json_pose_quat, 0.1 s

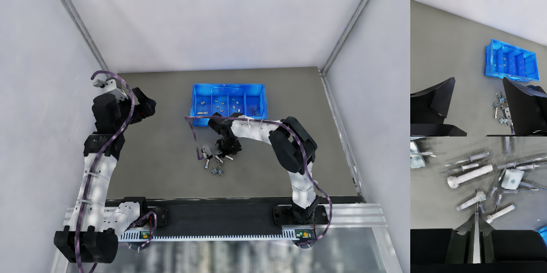R 272 -69 15, -4 6 -100, 93 36 -2, 5. L 332 267 300, 92 -14 -37, 2 -92 39, 84. Camera -149 21 952, 47 3 -88, -1 -100 -4
{"right": {"position": [0.272, -0.069, 0.015], "rotation": [0.035, -0.564, -0.825, -0.014], "gripper": 0.005}, "left": {"position": [0.332, 0.267, 0.300], "rotation": [0.163, 0.819, 0.119, 0.537], "gripper": 0.084}}

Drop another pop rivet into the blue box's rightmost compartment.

{"right": {"position": [0.271, -0.071, 0.051], "rotation": [0.064, -0.561, -0.825, -0.030], "gripper": 0.000}}
